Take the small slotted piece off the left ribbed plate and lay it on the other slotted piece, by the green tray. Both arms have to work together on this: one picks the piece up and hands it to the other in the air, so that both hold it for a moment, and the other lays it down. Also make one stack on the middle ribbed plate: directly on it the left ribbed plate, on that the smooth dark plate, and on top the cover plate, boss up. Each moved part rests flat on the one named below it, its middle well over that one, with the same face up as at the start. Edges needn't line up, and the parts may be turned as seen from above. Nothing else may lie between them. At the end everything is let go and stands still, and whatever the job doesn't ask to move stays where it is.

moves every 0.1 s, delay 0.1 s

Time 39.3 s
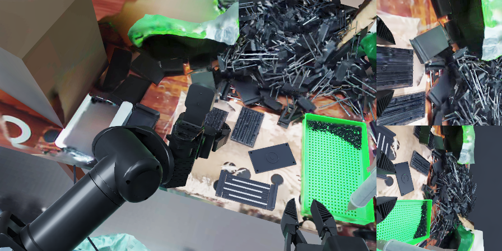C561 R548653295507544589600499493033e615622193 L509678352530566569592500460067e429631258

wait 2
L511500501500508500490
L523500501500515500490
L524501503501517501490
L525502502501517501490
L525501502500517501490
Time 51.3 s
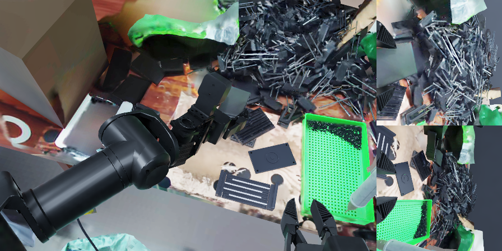C561 R548653295507544589600499493033e615622193 L527677358560553559570500429056e429620268

L510503486500510500490
L508505489500508500490
L509507488500509501490
L507508490500507501490
L506506492500506500490
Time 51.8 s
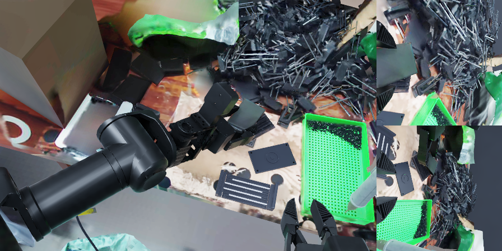C561 R548653295507544589600499493033e615622193 L532679352569553550559500419056e429618268

L505506493500505500490
L502506497
L501507498
L501509499
L501509498
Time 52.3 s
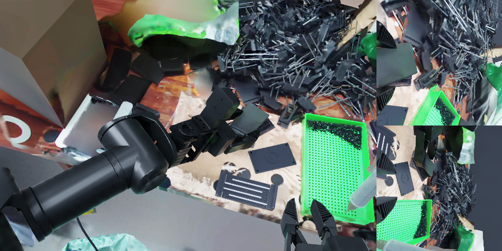C561 R548653295507544589600499493033e615622193 L533681351570553548556500417056e430619268

L500507498
L500507498
L500506498
L501504498
L500503498
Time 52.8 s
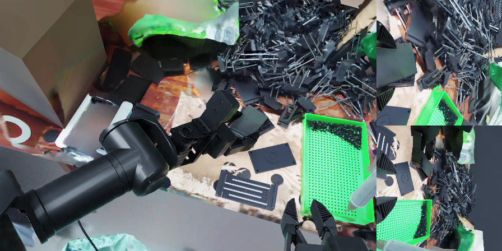C561 R548653295507544589600499493033e615622193 L533682351570553548556500417056e430620268

L500503498
L500503498
L500503498
L500503499
L500503499
L500502499
L500502499
L500502499
L500502499
L499502499
L499502499499500501514
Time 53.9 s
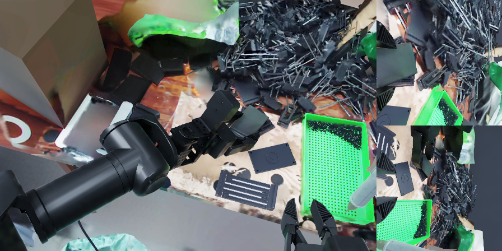C561 R548653295507544589600499493033e615622193 L533682351570553548556500417056e430620268

L500502499499500501514
L499501499500500500512
L499500500500500500505
L499499501
L499499502
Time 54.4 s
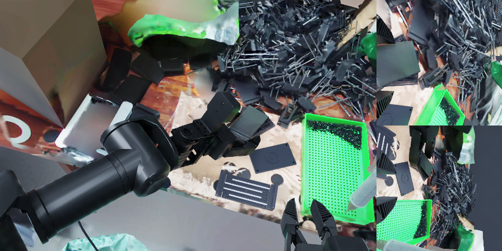C561 R548653295507544589600499493033e615622193 L533683350570554547556500417070e430620268

L500498501
L500498501
L499491500
L498485499
L510482491500506501500
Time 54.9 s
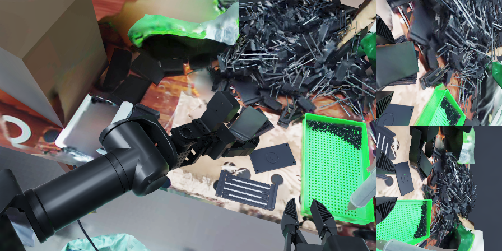C561 R548653295507544589600499493033e615622193 L533681349570555546555500416070e430618269

L523482482499512502500
L520486485500510501500
L519493485500510502500
L520499482499511503500
L521498484500510502500
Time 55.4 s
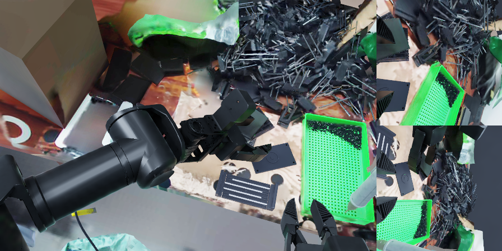C561 R548653295507544589600499493033e615622193 L543678340575559530537500407070e432614272

L511499492500505501500
L509499494500504501500
L510499492500506501500
L511499492500506501500
L508499495500504501500
